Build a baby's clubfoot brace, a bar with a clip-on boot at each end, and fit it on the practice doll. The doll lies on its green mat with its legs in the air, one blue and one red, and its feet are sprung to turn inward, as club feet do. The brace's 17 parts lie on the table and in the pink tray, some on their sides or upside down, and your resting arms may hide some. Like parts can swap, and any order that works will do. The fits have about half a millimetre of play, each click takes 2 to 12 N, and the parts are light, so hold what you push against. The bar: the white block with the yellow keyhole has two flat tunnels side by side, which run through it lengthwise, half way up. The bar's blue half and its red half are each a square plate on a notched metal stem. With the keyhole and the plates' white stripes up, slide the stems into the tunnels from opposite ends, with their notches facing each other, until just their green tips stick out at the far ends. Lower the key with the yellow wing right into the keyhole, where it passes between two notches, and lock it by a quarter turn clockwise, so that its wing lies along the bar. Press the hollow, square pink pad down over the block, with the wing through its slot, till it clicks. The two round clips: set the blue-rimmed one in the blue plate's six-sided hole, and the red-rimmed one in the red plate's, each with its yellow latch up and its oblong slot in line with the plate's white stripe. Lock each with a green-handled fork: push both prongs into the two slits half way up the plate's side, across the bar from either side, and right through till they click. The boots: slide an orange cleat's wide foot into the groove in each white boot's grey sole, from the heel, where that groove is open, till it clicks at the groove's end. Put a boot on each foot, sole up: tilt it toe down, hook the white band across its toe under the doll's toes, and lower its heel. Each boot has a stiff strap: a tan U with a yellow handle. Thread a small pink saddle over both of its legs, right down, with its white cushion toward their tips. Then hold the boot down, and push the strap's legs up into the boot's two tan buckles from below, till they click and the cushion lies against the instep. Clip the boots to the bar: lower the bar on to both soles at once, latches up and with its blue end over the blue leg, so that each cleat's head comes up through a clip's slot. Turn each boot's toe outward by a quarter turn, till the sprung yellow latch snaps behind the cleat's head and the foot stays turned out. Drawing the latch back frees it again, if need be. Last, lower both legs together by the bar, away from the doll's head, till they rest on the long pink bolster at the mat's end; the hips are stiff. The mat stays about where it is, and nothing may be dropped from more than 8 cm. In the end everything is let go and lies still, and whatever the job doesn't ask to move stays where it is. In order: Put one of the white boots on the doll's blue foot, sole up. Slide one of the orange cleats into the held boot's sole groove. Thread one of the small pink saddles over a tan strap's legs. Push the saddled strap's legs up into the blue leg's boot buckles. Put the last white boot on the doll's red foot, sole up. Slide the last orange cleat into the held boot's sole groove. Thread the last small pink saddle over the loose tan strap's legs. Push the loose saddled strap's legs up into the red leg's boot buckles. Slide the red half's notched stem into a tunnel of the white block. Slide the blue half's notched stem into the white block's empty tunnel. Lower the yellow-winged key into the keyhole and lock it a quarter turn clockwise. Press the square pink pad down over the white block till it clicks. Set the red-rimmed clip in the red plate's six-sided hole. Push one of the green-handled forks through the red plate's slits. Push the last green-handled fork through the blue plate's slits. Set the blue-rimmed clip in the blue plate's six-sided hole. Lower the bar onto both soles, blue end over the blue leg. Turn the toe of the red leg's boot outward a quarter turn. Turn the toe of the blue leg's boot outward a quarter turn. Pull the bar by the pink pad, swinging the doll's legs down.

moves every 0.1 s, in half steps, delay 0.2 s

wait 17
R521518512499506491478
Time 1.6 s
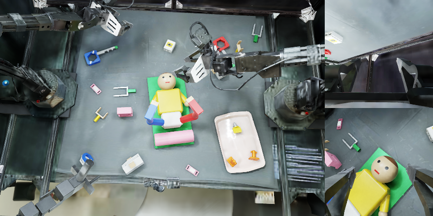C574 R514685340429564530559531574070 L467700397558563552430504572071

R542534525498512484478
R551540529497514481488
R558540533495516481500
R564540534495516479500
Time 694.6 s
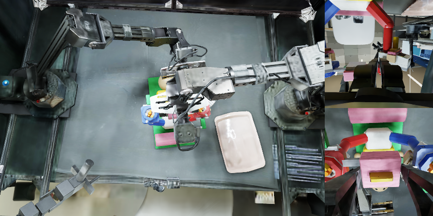C574 R513676297499600496401498489053 L523687308517508402598500517000

L438480467500526496500
L435480464501528496500
L440480462501528496500
L452480486501510496500
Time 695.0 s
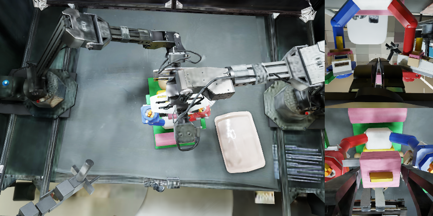C574 R513676297499600496401498489053 L514687303504508400600501504000

L460482508501494496500
L465482525501480496500
L467484534501474496500
L467484534500470496500
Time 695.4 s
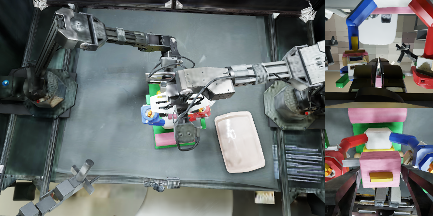C574 R513676297499600496401498489053 L506687300499508400600501499000

L465486529499468497500
L462486520499468497500
L459488516501468498500
L456490509501468498500
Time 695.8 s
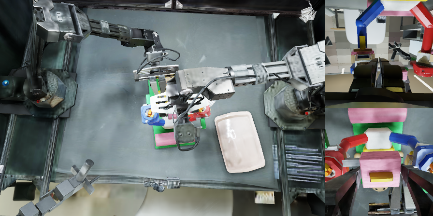C574 R513676297499600496401498489053 L500686305517508402599500517000

L455490504500466500500
L457490496500466500500
L456492491498466499500
L458494486498466499500
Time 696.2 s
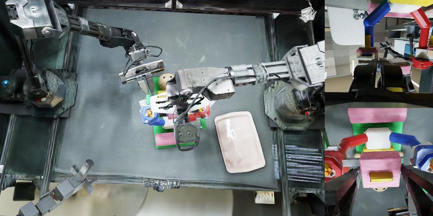C574 R513676297499600496401498489053 L494686307536509407593500536000

L458498481498466499500
L462498477499466502500
L463500468499466502500
L473502475499480502500
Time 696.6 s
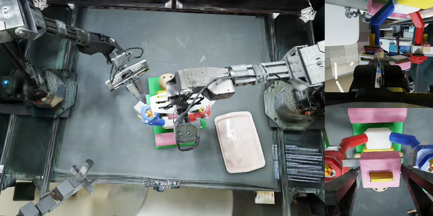C574 R513676297499600496401498489053 L487685305556508417583499556000

L482504480499494502500
L491504490
L491502490
L491504490
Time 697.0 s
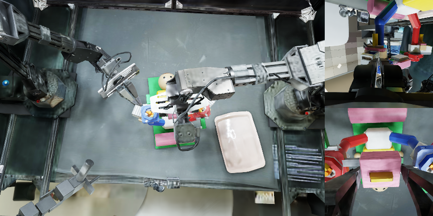C574 R513676297499600496401498489053 L485685303566509425575499566000

L491502490
L501504496499514502500
L512502502499526502500
L511502504497520501500
L512502509497520501500
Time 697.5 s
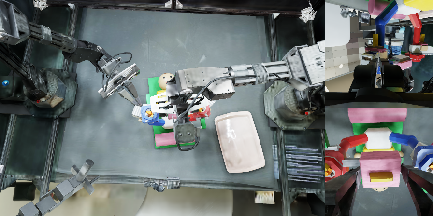C574 R513676297499600496401498489053 L485685303563509423578499563000

L512502507499522502500
L515500510500522500500
L508500507500514500500
L510500508499512502500
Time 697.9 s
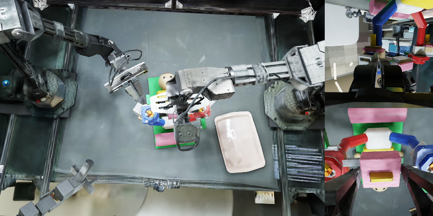C574 R513676297499600496401498489053 L488685304553509415585499553000

L509500510499512502500
L513500511499514502500
L512500513499514502500
L510500513497512501500
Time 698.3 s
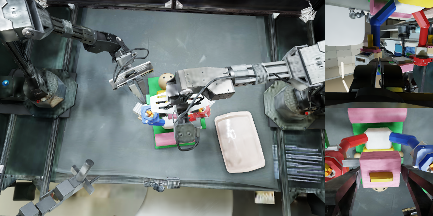C574 R513676297499600496401498489053 L490686305546509411589499546000

L505498508498508499500
L500498504
L499498504
hold
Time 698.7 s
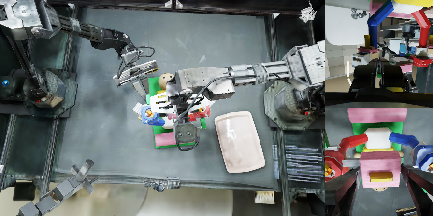C574 R513676297499600496401498489053 L491686306540508409592499540000

L500498504
L500498504
L500498504
L499498504
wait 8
R500498500499500502515 L491492524
R500500500500500500515 L480486550
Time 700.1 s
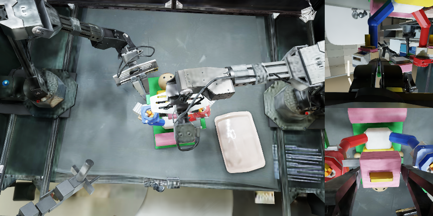C574 R513676297499600496401498489053 L491686306540508409592499540000

R500500500500500500513 L468478565
L457472567
L466476543
R502496501487500499500 L456476535
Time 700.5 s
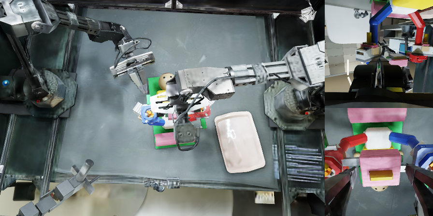C574 R513676297498600496401498489067 L487684315540508409592501540000

R500492500475500497500 L446474533
R500490504475500497500 L447476531
R500488504474502496500 L444476534
R499486497469500497500 L438476534
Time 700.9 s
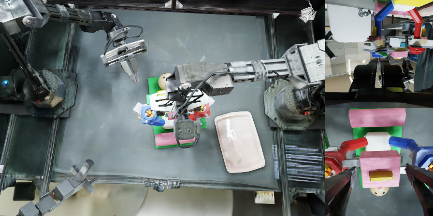C574 R513676297500599488401498489067 L480679323540508409592499540000

R498486495471500497500 L443478529
R498492499474500496500 L449480527
R497494497475500497500 L453484520
R497496497479498498500 L458486520
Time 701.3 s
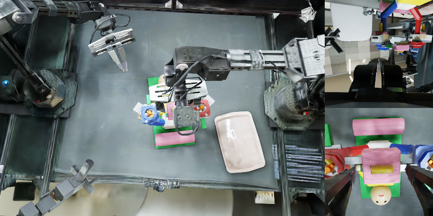C574 R513674297502596473401499490067 L471675329540508409592499540000

R496496499481500499500 L464488516
R497496497486500499500 L472490511
R499498497477500498500 L482494502
R498496499467500496500 L491498496
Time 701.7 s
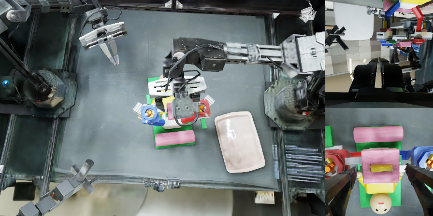C574 R513673298503593462401499490067 L465673334540508409592499540000

R499498504459500495500 L494500493
R500502504457500494500 L496500494
R502504501456500491500 L496500494
R501504496456500491500 L496500494
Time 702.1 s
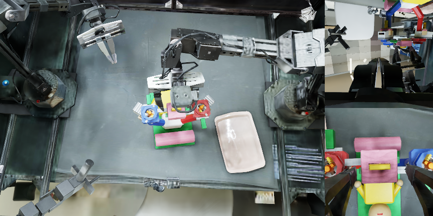C574 R512672298504584446401498489067 L464672334540508409592499540000

R501504496456500491500 L496500494
R501504496455500493500 L496500494
R503502497455500493500 L498500495
R503502497454500493500 L496500494
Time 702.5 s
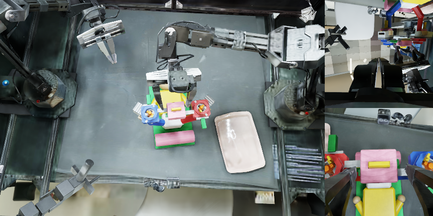C574 R512673298507568427401499489067 L464672334540508409592499540000

R501504496454502491500 L498500495
R503506493454500491500 L498502495
R504508491455500493500 L497500497
R504508489455500493500 L497500497
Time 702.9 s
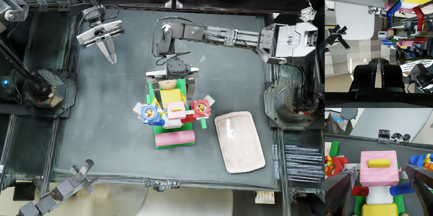C574 R512673298510547412401500489067 L464672334540508409592499540000

R503506493470500495500
R501502496484500496500
R501498498493502497500
hold
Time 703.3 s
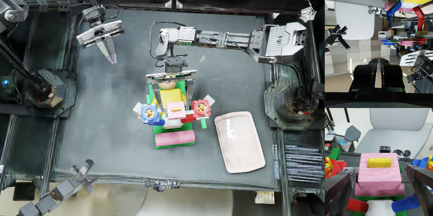C574 R512675297511528405401500488067 L463672334540508409592499540000

hold
hold
hold
hold
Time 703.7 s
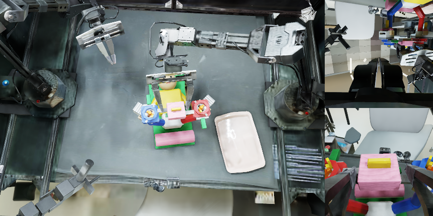C574 R512675297511527404401500488067 L463672333540508409592499540000

hold
hold
hold
R503500499500500500460 L500500500502500501540
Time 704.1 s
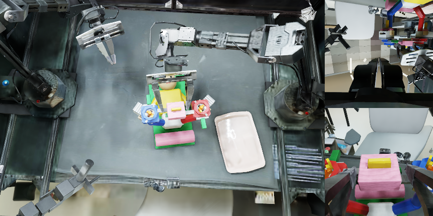C574 R512675297511526404401501489067 L463672333540508409592499540000

R502500501500500500460 L501500498502500501540
R500500500500500500460 L502500501502500501540
R500500500502500501460 L502502501500500500540
R500498500502500501460 L502502501500500500527
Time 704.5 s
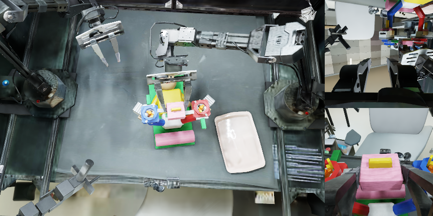C574 R512675297511525404401501489053 L463672333540508409592499540037

R501500498502498501460 L502502501500498500513
hold
hold
hold
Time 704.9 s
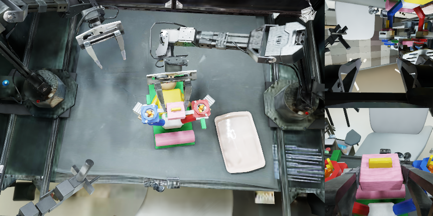C574 R512675297511525404401501489053 L463672333540508409592500540070

hold
hold
hold
hold
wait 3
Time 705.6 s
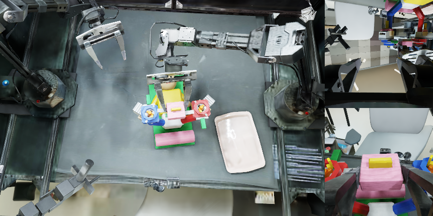C574 R512675297511526404401501489053 L463672333540508409591500540070

R503502482511500500490
R504504463525500503490
R507506449533500502490
R508510435535498503490
R511516427535496503490
R511520427535498503490
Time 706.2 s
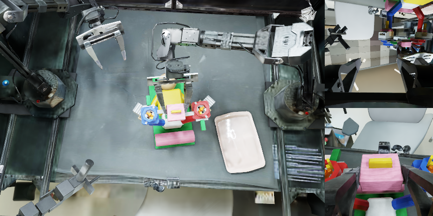C574 R513675294509539408401500490053 L463672333540508409591500540070

R511524429533498502490
R511528433533498502490
R510530435533498502490
R509532439535498503490
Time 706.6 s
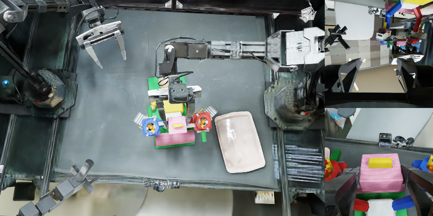C574 R514677284509557419401500489053 L463672333540508409591500541070

R509536443535500503490
R510538448535500503490
R507538454535500505490
R509540456535500503490
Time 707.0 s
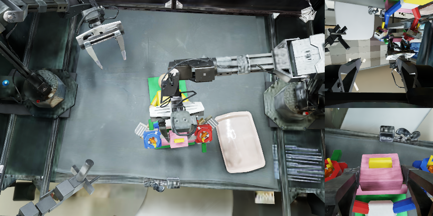C574 R515682275508573433401501489053 L463672333540508409591500541070

R506540462533500504490
R504538467531500503490
R502526477520500504490
R500524483516500502490
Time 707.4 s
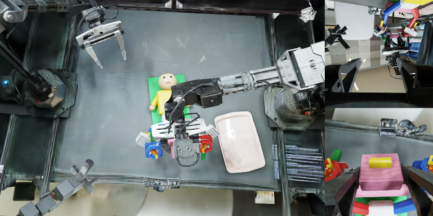C574 R516688267506586449401501489053 L463672333540508409591500541070

R500524483514500501490
R501520486511500500490
R501520487511500500490
R500518489510502502490
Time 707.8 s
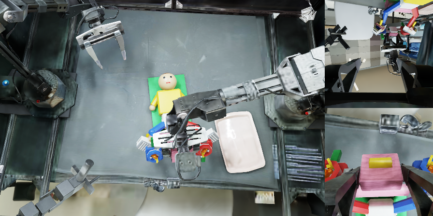C574 R516691265505591458401500489053 L463672333540508409591500541070

R501522487511500500490
R501522487511500500490
R501522487511500500490
R501520487510500502490
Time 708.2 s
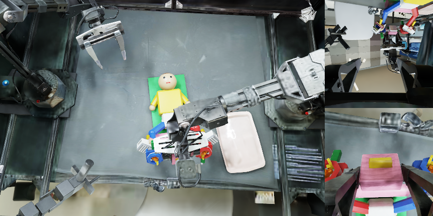C574 R517693263504593464401500489053 L463672333540508409591500541070

R499518491508500501490
R500512494
R499508497
R499506497
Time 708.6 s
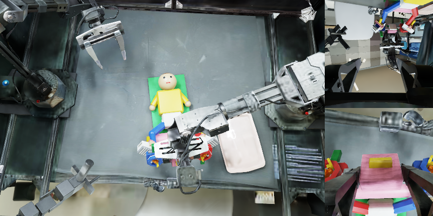C574 R517695262503595469401500489053 L463672333540508409591500541070

R499506497
R498506499
R499506497
R499506497
R497508497
R497506497
R499506497
R499506497
R499506497
R499506497
R499506497
R499506497
R501506498501500498518
R498500499500500500518
R498500499500500500515
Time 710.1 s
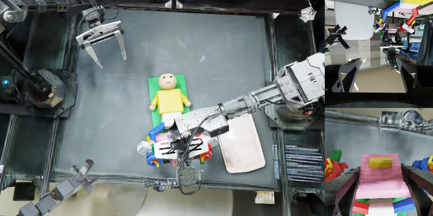C574 R517695261504595470401500489054 L463672333540508409591500541070

hold
hold
R499496497
R496472505
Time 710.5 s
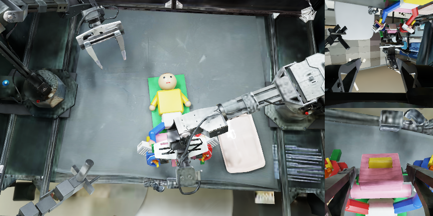C574 R517696262504595470401501489070 L463672333540508409591500541070

R496450511
R493432517
R492422525
R492416527
R492412527
